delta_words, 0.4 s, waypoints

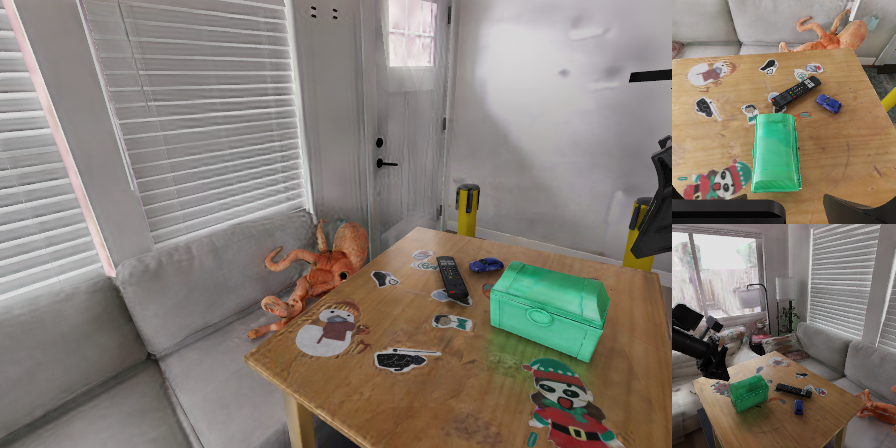R 364 184 349, -53 64 55, 71 -1 70, 74. Camera 358, -3 36 93, 100 8 0

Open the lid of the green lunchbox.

R left 18 down 28 away 2 ccw 1
